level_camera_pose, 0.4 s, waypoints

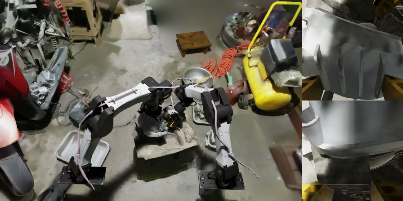R 100 927 486, -63 63 -45, -58 -1 81, 40. L 11 835 469, -2 100 0, 89 2 -46, 65. Camera 985, 1 83 56, 100 -2 0
R525732372437563455442499581040 L503709367498600500589502454065

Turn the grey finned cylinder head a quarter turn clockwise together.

R524729363427562470463501593000 L501707362497600499578501437024
